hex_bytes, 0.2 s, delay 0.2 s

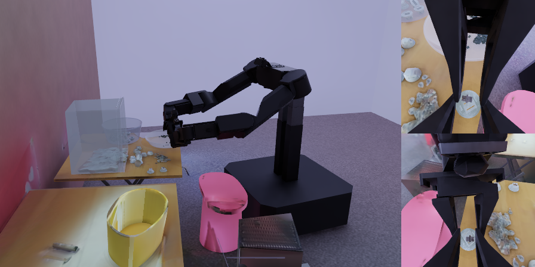R -129 677 1796, 21 48 -85, -97 -2 -25, 18. L -128 709 1784, -30 60 74, 93 0 37, 32. Camera 772, 0 34 94, 100 0 0

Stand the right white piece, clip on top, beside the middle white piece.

74E7356136E57E28C4D277A67F87DF82C7DA7CEBCB
